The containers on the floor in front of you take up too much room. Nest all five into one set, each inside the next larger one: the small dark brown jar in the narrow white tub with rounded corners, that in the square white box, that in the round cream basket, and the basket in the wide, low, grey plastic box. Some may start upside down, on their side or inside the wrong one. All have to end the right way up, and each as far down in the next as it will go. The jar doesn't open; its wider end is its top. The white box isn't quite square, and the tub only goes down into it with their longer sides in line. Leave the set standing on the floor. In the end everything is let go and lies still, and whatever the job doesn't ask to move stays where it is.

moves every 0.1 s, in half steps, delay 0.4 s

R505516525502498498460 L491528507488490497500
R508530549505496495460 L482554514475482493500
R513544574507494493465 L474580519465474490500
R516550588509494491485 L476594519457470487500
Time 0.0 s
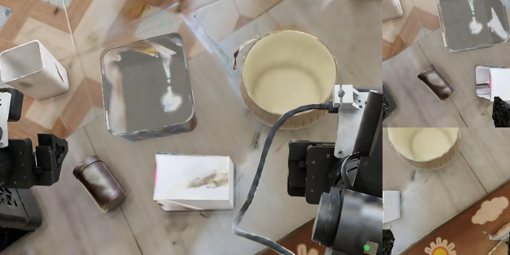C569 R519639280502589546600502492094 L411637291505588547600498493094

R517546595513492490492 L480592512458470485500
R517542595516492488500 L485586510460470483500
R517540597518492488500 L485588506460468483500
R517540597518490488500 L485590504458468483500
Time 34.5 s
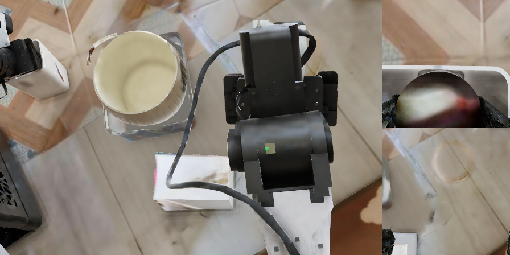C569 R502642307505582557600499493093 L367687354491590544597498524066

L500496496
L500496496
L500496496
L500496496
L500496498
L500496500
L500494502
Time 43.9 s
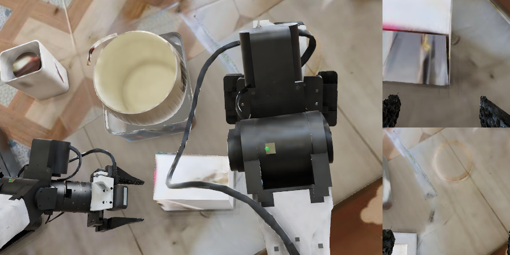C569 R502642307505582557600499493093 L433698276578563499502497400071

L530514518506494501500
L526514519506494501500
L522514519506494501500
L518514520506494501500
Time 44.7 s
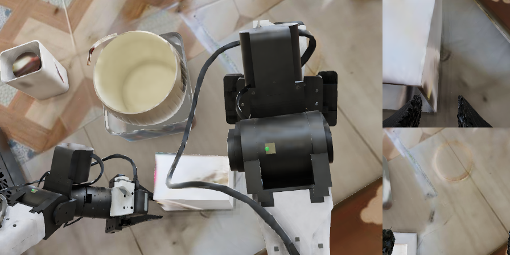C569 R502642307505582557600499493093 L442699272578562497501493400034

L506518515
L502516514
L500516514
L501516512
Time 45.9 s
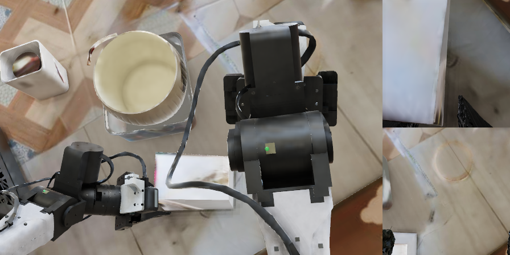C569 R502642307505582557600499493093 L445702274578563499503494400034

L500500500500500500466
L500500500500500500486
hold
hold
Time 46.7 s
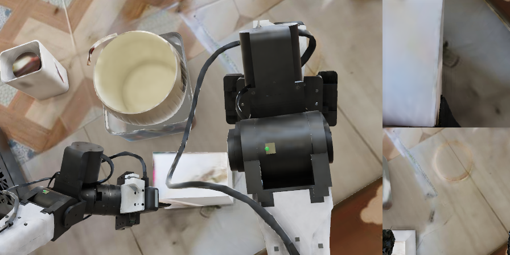C569 R502642307505582557600499493093 L445702274578563499503495400002

hold
L500474500504502502498
L500448498509504507498
L498424500522508517498
L500404504536512522498
L501396508545514528498
L495402507547512532498
L489408505546510536498
L485410508546508538498
L482408512548506540498
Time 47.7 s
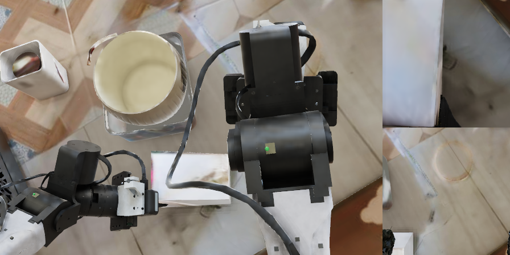C569 R502642307505582557600499493093 L445696274573568502501501400002

L482404516548506540498
L478402519547504542498
L475400523547502542498
L471398527547500544498
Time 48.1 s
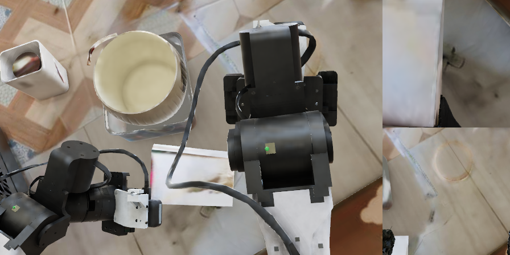C569 R502642307505582557600499493093 L446682274561578514492523403002

L468400528547498546498
L466404534545496548498
L463412540542496551498
L458418545540496553498
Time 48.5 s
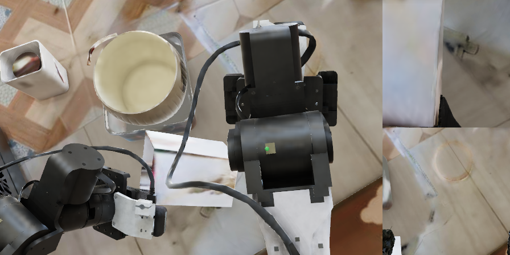C569 R502642307505582557600499493093 L446671275547584525482537409002

L454416549540496555498
L451416553538496555498
L449418556535496557498
L446426562533498558498
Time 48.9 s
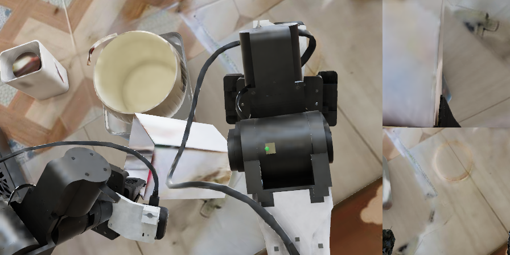C569 R502642307505582557600499493093 L445657279528586542470550419002

L446430564533498560498
L444438566531500562498
L443440570531500562498
L441446575525500557498
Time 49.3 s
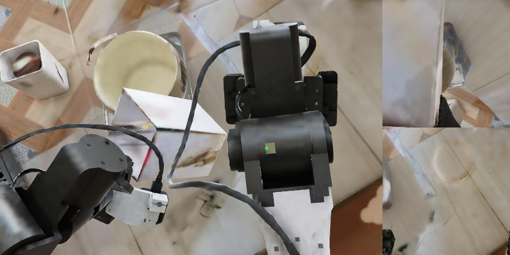C569 R502642307505582557600499493093 L441648287508584554457552426002

L440448581520500553498
L435454589511500542498
L435460589506500535498
L442466578501500528498
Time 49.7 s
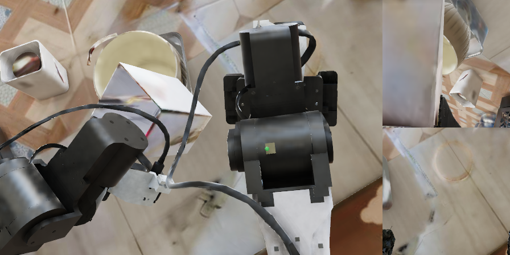C569 R502642307505582557600499493093 L438643296488577562442546432002

L452472567499502524498
L465474542500502518498
L468480534498502516498
L470482531496500514498
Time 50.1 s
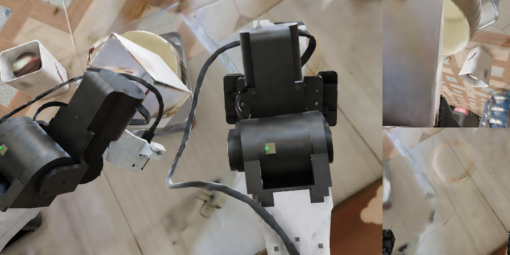C569 R502642307505582557600499493093 L431641309476574563435536433002

L470482533497500512498
L470486529497500512498
L473488521497500512498
L476484519499500510498
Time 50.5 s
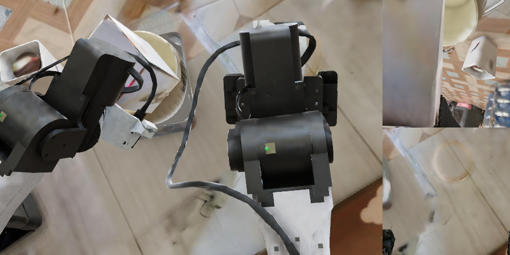C569 R502642307505582557600499493093 L428641316471573562432530433002

L478484519499500508498
L476484519499498508498
L476486519499498508498
L478486513499498506498
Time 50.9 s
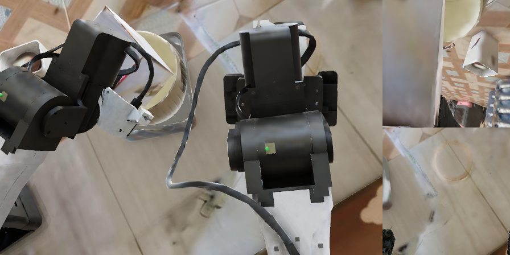C569 R502642307505582557600499493093 L426642321469574559431525432002

L479484506
L482482502
L482480502
L481482504
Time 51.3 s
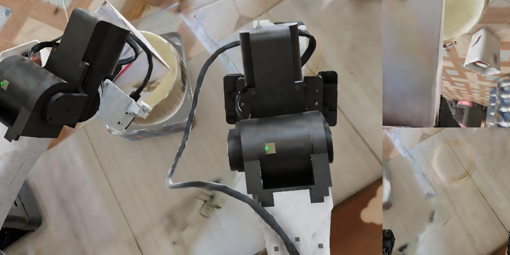C569 R502642307505582557600499493093 L425642324467574558430523432002

L481480504
L484484502
L490490501
L494496501
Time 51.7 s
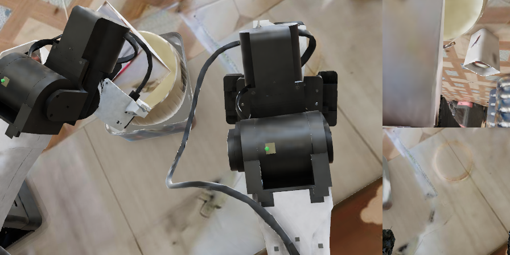C569 R502642307505582557600499493093 L424642324467575558430522432002

L496496502
L496496502
L496498502
hold
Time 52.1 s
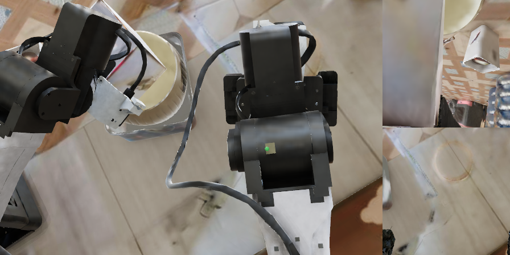C569 R502642307505582557600499493093 L423640324467575558430522432002

hold
hold
hold
hold
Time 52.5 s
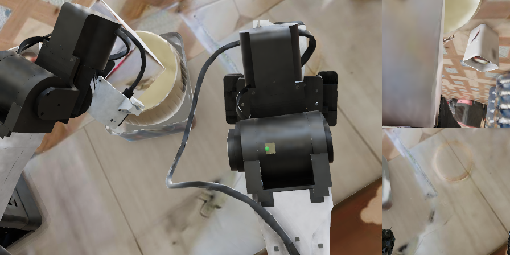C569 R502642307505582557600499493093 L422640324466574558430521432002

hold
L499516506498500502498
L499532512494500503498
L498546518491500505498
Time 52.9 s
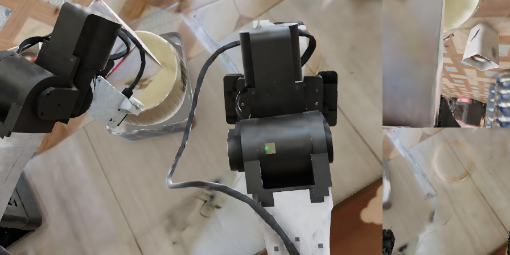C569 R502642307505582557600499493093 L422640324466574558430521432002

L501554522489500505498
L509562523489502505498
L513566524489502505498
L517574524488502503498
L519578528488502503498
L517584524490502501498
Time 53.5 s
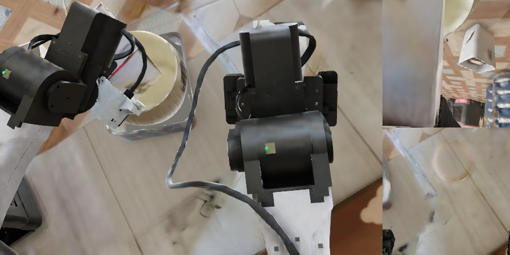C569 R502642307505582557600499493093 L421645325462575554430515430002

L514586518494502499498
L513560512
L511546511
L511536511503502492498
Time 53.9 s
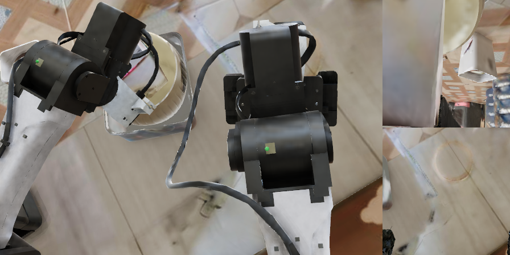C569 R502642307505582557600499493093 L422655328459577549429508430002

L507542507501502494498
L507532505503502494498
L507524505503502492498
L508518503503502492498
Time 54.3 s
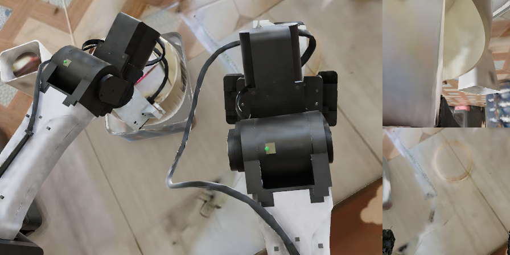C569 R502642307505582557600499493093 L423666329458578547429504429002

L508512501503502492498
L506510501503502492498
L506510499503502494498
L506510499503502494498
